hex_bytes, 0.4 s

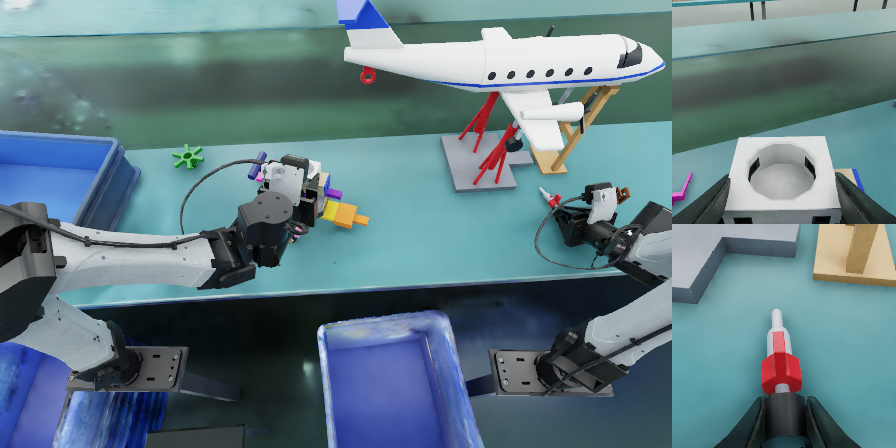R 522 698 427, -22 49 84, 97 2 24, 21. L -66 530 404, 27 18 95, 96 0 -28, 48. Camera 714, -1 87 49, 100 1 0

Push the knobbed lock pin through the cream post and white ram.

8DD6025728767AF7F2E9D800800800800800800883
